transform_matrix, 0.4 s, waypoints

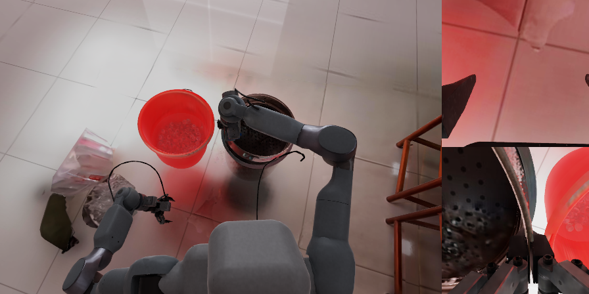R 603 13 410, 26 5 -96, -11 99 2, 3. L 294 294 101, -5 -53 -85, -100 9 0, 101. Camera 43 53 1464, 41 -1 -91, -3 -100 0
right matrix: -0.959 -0.111 0.260 0.603 -0.103 0.994 0.046 0.013 -0.264 0.017 -0.964 0.410; gripper: 0.003
left matrix: -0.077 -0.996 -0.047 0.294 -0.844 0.090 -0.528 0.294 0.530 -0.001 -0.848 0.101; gripper: 0.101

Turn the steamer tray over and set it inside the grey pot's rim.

right matrix: -0.936 -0.177 0.303 0.596 -0.161 0.984 0.079 0.009 -0.312 0.025 -0.950 0.382; gripper: 0.000
